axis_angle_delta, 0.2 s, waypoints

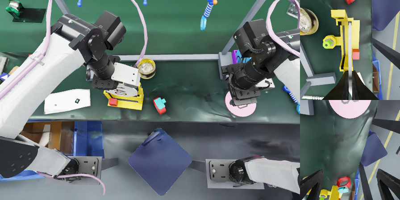R 255 -245 189, 0 1 -100, -98 -18 0, 75. L 276 132 193, -1 -9 -100, -99 11 0, 4. Camera 55 3 715, 30 2 -95, 2 -100 -2

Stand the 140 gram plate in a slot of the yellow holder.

right position: 0.0 0.0 0.0; rotation: 0.21 -0.98 -0.02 0.1; gripper: 7.6
left position: 0.0 0.1 -0.1; rotation: 0.15 -0.66 -0.74 0.2; gripper: 0.0
